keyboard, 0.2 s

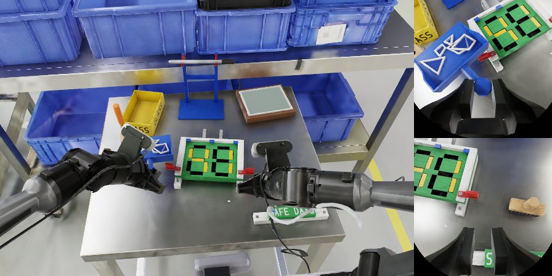R 127 640 431, -7 81 58, 99 0 12, 21. L -144 630 463, 30 78 56, 82 9 -56, 24. Camera 736, -1 75 67, 100 2 0

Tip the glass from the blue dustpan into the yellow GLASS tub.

R> a6 f3 s6 k1 e3 x1 L> d18 r1 w16 k1 q5 l1 x24
